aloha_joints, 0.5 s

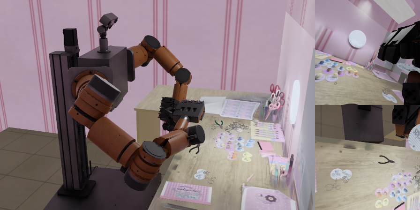R joints 145 -55 21 84 -141 -25 22, 465 -65 181, -11 37 -92, -73 -66 -17, 69, tips -95 -70 152, -117 -142 156, -92 -160 153, -37 -90 44, -19 -109 35. L joints -143 -91 -128 -52 -71 -98 91, 454 -67 196, 84 -54 -9, -14 -37 92, 0, tips -101 86 136, -84 94 132, -44 81 110, -37 91 42, -18 109 35. Torso joints 438. Base. Camera 583 -1640 856, -15 93 -34, 99 16 0
[-2.493, -1.583, -2.226, -0.911, -1.231, -1.712, 1.592, 0.00, -0.101, 0.086, 0.136, -0.084, 0.094, 0.132, -0.044, 0.081, 0.110, -0.037, 0.091, 0.042, -0.018, 0.109, 0.035, 2.522, -0.961, 0.369, 1.466, -2.454, -0.437, 0.380, 0.46, -0.095, -0.070, 0.152, -0.117, -0.142, 0.156, -0.092, -0.160, 0.153, -0.037, -0.090, 0.044, -0.019, -0.109, 0.035, 0.438, 0.000, 0.000, 0.000]

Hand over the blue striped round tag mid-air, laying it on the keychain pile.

[-2.493, -1.583, -2.226, -0.911, -1.231, -1.712, 1.592, 0.00, -0.101, 0.086, 0.136, -0.084, 0.094, 0.132, -0.044, 0.081, 0.110, -0.037, 0.091, 0.042, -0.018, 0.109, 0.035, 2.524, -0.968, 0.366, 1.457, -2.456, -0.438, 0.380, 0.35, -0.095, -0.071, 0.152, -0.105, -0.127, 0.154, -0.080, -0.144, 0.151, -0.037, -0.090, 0.043, -0.019, -0.109, 0.034, 0.438, 0.000, 0.000, 0.000]
